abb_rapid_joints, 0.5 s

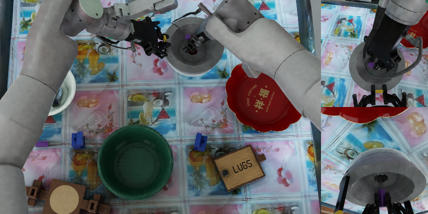R joints 93 12 -118 -45 -95 -45 -29, 611 -70 105, 24 29 -93, -77 64 -1, 13. L joints -74 15 69 -42 -26 25 -65, 593 1 142, 12 -67 -74, -98 -18 0, 14. Camera 130 21 1089, 30 -1 -95, -3 -100 0
T_ROB_R: MoveAbsJ [92.9,11.8,-117.7,-45.3,-95.3,-44.6,-28.8], vmax, fine, tool0;
T_ROB_R: g_MoveTo 13.0;
T_ROB_L: MoveAbsJ [-74.2,15.1,69.1,-42.4,-25.8,24.8,-64.9], vmax, fine, tool0;
T_ROB_L: g_MoveTo 14.1;

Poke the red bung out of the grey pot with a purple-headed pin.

T_ROB_R: MoveAbsJ [95.5,13.7,-113.5,-51.1,-86.5,-55.3,-16.4], vmax, fine, tool0;
T_ROB_R: g_MoveTo 0.0;
T_ROB_L: MoveAbsJ [-74.4,15.2,69.0,-42.5,-25.9,24.8,-65.0], vmax, fine, tool0;
T_ROB_L: g_MoveTo 0.0;
